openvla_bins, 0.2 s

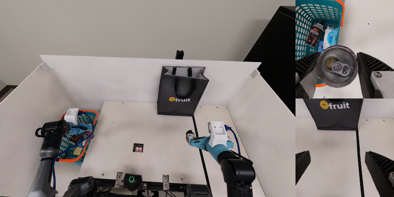R 255 165 589, 2 -15 99, 100 3 -2, 94. L -374 172 722, -8 22 97, 100 -4 9, 57. Camera 886, 1 -65 -76

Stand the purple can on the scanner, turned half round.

128 128 128 128 128 128 255 152 131 128 128 147 151 139
